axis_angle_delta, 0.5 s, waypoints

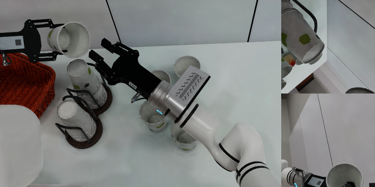R 380 -12 298, 53 80 30, 85 -50 -18, 32. L 422 91 289, 31 -89 -34, 75 0 67, 49. Camera 5 -195 806, 47 16 -87, 7 -99 -15

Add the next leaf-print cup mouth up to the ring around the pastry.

right position: 2.8 1.8 2.2; rotation: 0.98 -0.20 -0.08 4.8; gripper: 3.3
left position: 0.0 -0.1 0.1; rotation: -0.31 0.75 -0.59 0.4; gripper: 0.6
